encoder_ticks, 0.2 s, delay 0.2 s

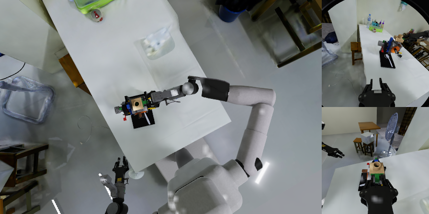R joints 78 54 -93 -100 69 15 24, 472 -9 232, 29 82 -49, 94 -33 0, 27. L joints -3 117 69 -136 -87 -30 -2, 283 285 146, 70 -41 -59, -32 -91 25, 26. Camera 352 -34 1318, 5 -2 -100, -55 -84 -1
2938,2665,991,913,2833,2219,2321,27,2011,3380,2837,506,1060,1705,2031,26

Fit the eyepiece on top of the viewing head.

2959,2766,994,845,2850,2271,2324,27,2011,3380,2837,506,1060,1705,2031,27
